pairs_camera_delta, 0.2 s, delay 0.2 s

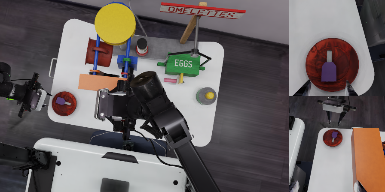R -97 26 643, -75 -2 66, 8 -100 6, 61. L -382 16 903, 61 26 75, -34 94 -5, 40. Camera 999, 0 -5 -100

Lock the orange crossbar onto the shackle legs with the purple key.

done
